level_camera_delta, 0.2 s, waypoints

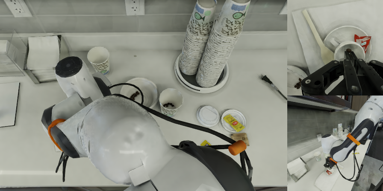R -189 829 331, 0 100 1, -100 0 5, 8. Camera 893, -1 89 45, 100 1 0

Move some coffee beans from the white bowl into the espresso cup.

R497500502499501500492
